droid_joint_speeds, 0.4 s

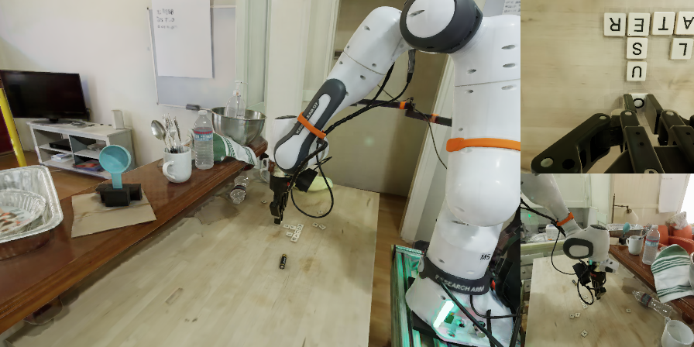R joints -17 12 0 -141 0 153 -17, 460 -134 24, 0 1 -100, 0 100 1, 17. Camera 224 637 525, 34 -86 -39, -92 -39 4

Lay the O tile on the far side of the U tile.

[-0.04, 0.00, 0.04, 0.00, -0.02, 0.00, 0.01, 1.00]
